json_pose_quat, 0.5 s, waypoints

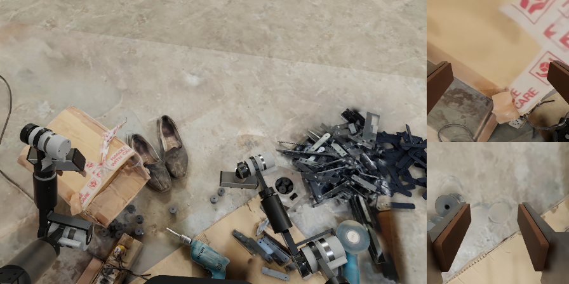R 573 -101 90, 17 0 -99, -1 -100 -1, 36. L 491 470 335, 2 -2 -100, 2 -100 2, 74. Camera 79 -25 1445, 45 2 -89, 7 -100 1
{"right": {"position": [0.573, -0.101, 0.090], "rotation": [0.003, -0.996, 0.007, -0.083], "gripper": 0.036}, "left": {"position": [0.491, 0.470, 0.335], "rotation": [0.009, 1.000, 0.010, 0.012], "gripper": 0.074}}

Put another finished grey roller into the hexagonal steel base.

{"right": {"position": [0.568, -0.042, 0.067], "rotation": [0.001, -0.997, -0.005, -0.076], "gripper": 0.037}}
